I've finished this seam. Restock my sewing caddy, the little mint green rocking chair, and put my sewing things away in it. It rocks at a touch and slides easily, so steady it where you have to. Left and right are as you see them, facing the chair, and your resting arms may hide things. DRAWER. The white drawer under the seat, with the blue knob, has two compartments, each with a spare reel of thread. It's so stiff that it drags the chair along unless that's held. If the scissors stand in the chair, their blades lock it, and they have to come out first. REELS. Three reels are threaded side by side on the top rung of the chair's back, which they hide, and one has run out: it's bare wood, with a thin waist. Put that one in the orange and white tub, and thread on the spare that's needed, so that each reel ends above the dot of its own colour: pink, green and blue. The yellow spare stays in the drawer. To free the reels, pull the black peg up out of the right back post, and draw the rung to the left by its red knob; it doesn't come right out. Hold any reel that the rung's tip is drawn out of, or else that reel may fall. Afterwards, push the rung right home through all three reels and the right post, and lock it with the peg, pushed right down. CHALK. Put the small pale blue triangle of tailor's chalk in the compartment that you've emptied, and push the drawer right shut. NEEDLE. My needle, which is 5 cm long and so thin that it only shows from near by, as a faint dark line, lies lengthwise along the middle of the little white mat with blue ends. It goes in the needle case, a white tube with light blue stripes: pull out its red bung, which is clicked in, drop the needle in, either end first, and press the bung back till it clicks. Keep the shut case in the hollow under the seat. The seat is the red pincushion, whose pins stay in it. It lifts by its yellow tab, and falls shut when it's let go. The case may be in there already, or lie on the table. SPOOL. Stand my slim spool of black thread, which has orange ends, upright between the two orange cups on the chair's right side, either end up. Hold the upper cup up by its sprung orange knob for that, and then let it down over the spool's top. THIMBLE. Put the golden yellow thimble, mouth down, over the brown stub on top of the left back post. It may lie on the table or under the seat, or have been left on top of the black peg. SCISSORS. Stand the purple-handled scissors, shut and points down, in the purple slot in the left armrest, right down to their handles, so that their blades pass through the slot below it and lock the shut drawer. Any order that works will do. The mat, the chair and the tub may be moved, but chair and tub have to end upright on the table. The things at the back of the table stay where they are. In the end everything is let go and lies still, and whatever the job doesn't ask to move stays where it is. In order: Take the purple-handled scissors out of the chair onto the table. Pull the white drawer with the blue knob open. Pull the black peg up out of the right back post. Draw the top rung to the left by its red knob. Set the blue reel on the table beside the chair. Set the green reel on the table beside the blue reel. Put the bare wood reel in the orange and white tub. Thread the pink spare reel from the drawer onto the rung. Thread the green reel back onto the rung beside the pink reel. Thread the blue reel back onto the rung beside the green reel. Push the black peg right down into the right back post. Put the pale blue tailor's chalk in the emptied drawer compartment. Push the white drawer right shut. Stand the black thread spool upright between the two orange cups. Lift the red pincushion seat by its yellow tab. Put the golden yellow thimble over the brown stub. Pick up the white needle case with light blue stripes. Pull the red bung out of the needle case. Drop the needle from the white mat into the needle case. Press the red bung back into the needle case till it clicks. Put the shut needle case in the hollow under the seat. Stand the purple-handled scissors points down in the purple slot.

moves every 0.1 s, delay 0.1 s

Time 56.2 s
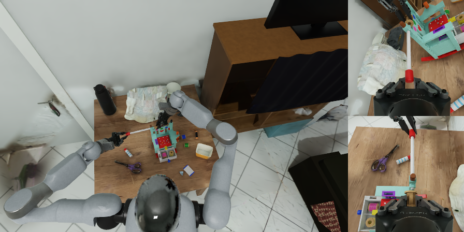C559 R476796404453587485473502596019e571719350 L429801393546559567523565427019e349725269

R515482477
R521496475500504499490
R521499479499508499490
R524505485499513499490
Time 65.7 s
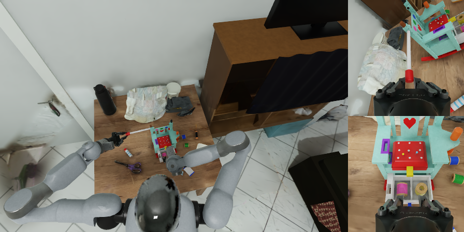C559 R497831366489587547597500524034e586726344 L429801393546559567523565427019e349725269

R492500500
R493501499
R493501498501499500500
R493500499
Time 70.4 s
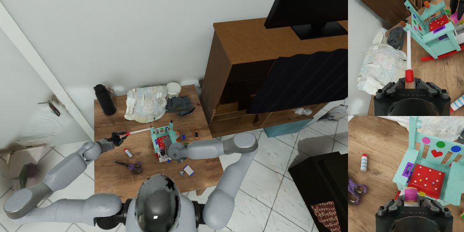C559 R487818374470587539580500560030e593720340 L429801393546559567523565427019e349725269

R497476519502483501490
R496475518502483501490
R496475519501483501490e497470495
R496476519501483500490e492466496
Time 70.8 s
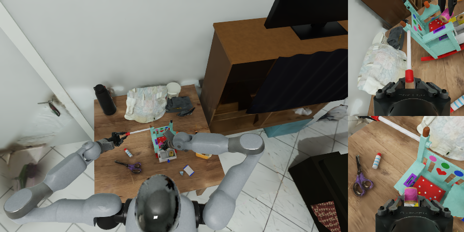C559 R486812379461586531563501578030e597716336 L429801393546559567523565427019e349725269

R499477521502483499490
R498478518502483500490
R498478518502483500490e485473500
R497477517501482500490e479468501
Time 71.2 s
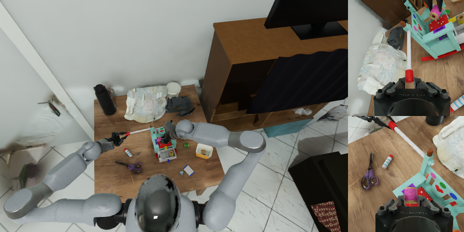C559 R483803384452586518537501593030e594705336 L429801393546559567523565427019e349725269

R498477519502482499490
R498478520502483499490
R496478518501483500490
R496477519502483500490e473483506
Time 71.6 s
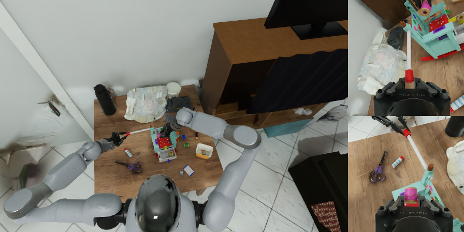C559 R482795389449586504510501599030e586697337 L429801393546559567523565427019e349725269

R496477520502483500490e473488507
R497477519502482500490
R495480520501483501490
R493483520501484501490
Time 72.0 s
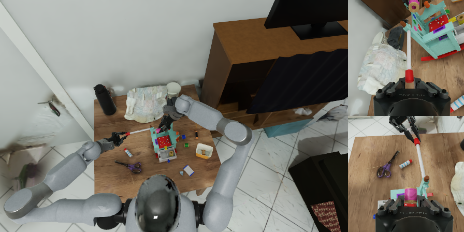C559 R481788394450586492486501599030e577693340 L429801393546559567523565427019e349725269

R493490520502492500490
R494494518e493513508
R495497511e498514507
R493497508
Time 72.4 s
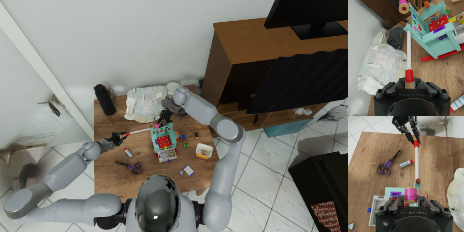C559 R479784401452587487473500596030e569697344 L429801393546559567523565427019e349725269

R495498508
R495498507
R496498506
R496497506
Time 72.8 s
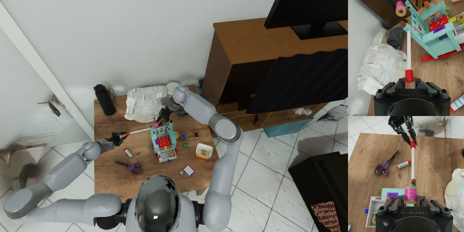C559 R478784404451586487474500596030e568699345 L429801393546559567523565427019e349725269

R496497505e499509504
R496498503e500508503
R496497501
R498497501
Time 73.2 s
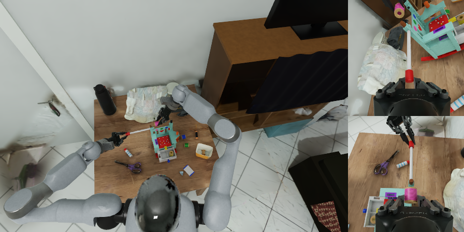C559 R478785405451586487473500596030e567702346 L429801393546559567523565427019e349725269

R498497500
R497497500
R497497500
R498498500
R498498500
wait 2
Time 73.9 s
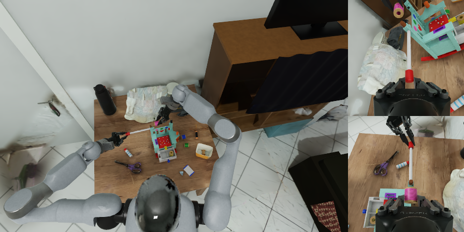C559 R477784405451586487473500596030e567702346 L429801393546559567523565427019e349725269

hold
hold
R500502500
R500505501
R501511500
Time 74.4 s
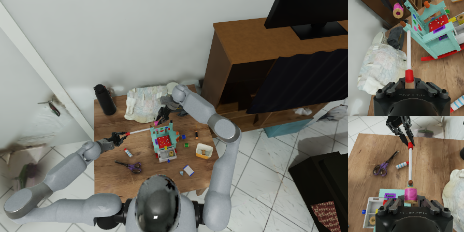C559 R477784405451586487473499596030e567702346 L429801393546559567523565427019e349725269

R501517499
R502521499e505517504
R502522498e506518504
R500514497
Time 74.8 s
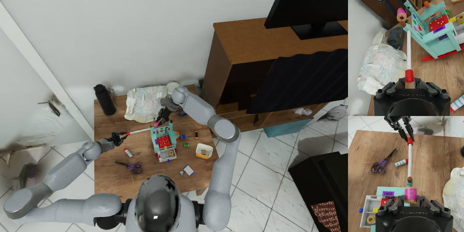C559 R477790406451586488473499596030e568705347 L429801393546559567523565427019e349725269

R500511498
R500510499
R501512498
R501511498
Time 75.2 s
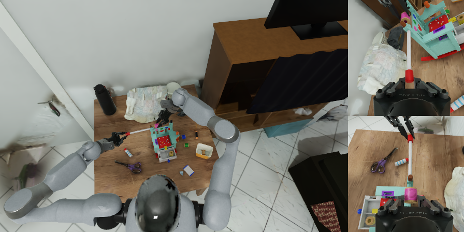C559 R477793406451586487474499596030e568708348 L429801393546559567523565427019e349725269

R502509498e504511502
R500508498e503511502
R495505497
R494504497
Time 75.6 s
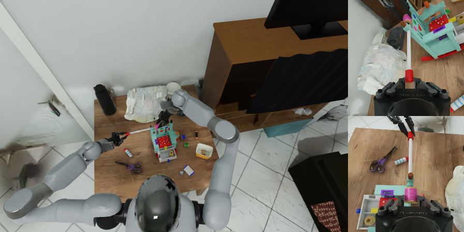C559 R477796406451586487473499596030e569711349 L429801393546559567523565427019e349725269

R497503498
R499502499
R500502499
R500502499
R500502499
R500502499
R500502499
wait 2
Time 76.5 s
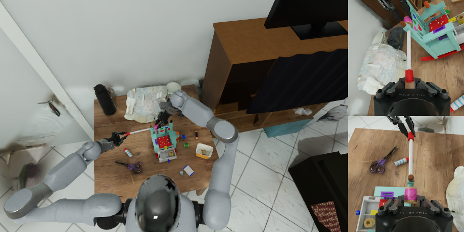C559 R476796405451586487473499596030e568712349 L429801393546559567523565427019e349725269

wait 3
R501501499
R501502499
L502500501
L505500502
L507500502
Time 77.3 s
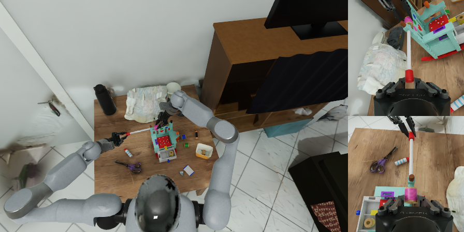C559 R476797405451586487473499596030e569712349 L429801394546559567523565427019e349725270

Re504506500 L507499502
Re504507500 L507499502
L507499502
L507499502
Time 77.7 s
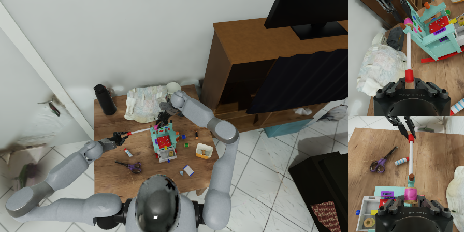C559 R476797405451586487473499596030e569713349 L431801394545559567523564427019e349726271

L508499502
L508499502
L508499502
L507499502
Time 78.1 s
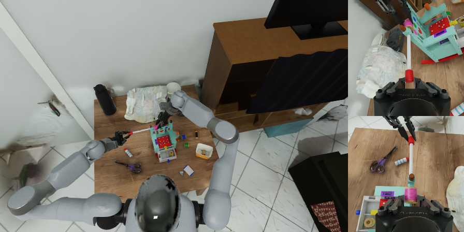C559 R476797405451586487473499596030e569713349 L433801395545559567523564427019e349728273

L506499502
L504499501
L502499501
hold
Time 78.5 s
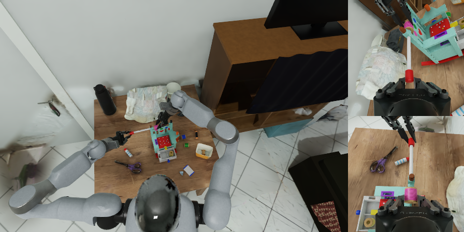C559 R476797405451586487473499596030e570714349 L435801395545559567523565427019e349729274

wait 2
R500500500500500500516
R500500500500500501516
R500500500500500501514
R500498502
R499498502
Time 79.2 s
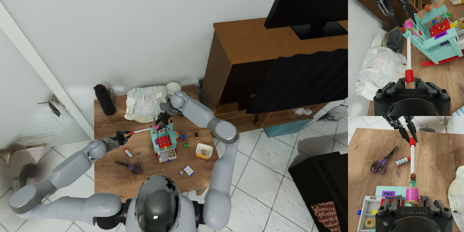C559 R476798404451586486473500596044e570714349 L435801395546559567523565427019e349729274

R499498502
R500498501
R509486501501501500500
R518474501
R523480492505504500500
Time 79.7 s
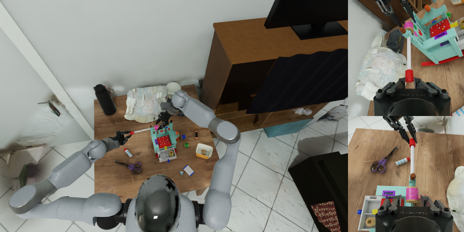C559 R478794404450586487474499596044e573713348 L435801395546559567523565427019e349729274

R523495481508507500500
R524504469507506500500
R522504468507505500500e548502473
R523503469507505500500e545503471
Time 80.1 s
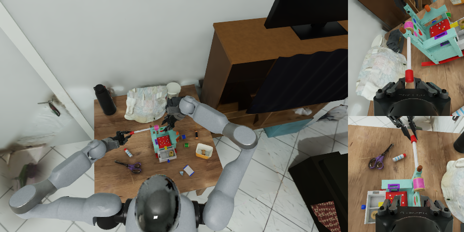C559 R488791399449586502484488598044e589708339 L435801395546559567523565427019e349729274

R521502469507505501500
R521505472508506500500
R522507474508506500500
R521510476507505500500
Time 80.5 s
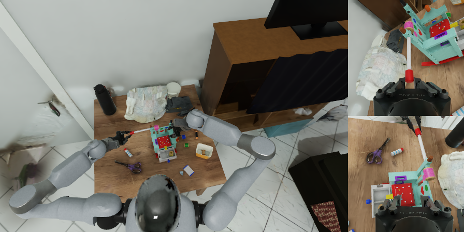C559 R497792390449584517494476597044e605710327 L435801395546559567523565427019e349729274

R521512480507506500500e524501472
R520516484504505500500e518498477
R521518485501503500500
R520519492498501500500
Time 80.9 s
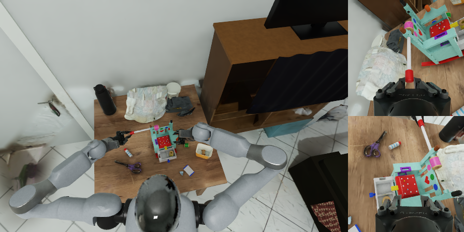C559 R505796383451582528501468595044e615711318 L435801395546559567523565427019e349729274

R519521495495500500500
R520525500494500500500
R521527504494500500500e500502501
R520530507494500500500e497503506
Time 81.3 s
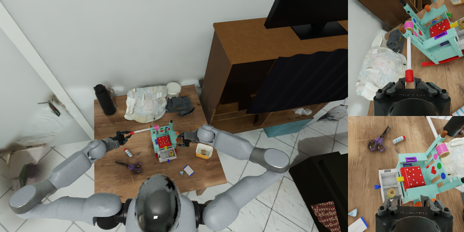C559 R511803382450583524501472596044e617713314 L435801395546559567523565427019e349729274

R520531510494500499500
R520532510494500499500
R519532510494501499500
R519532510494501499500
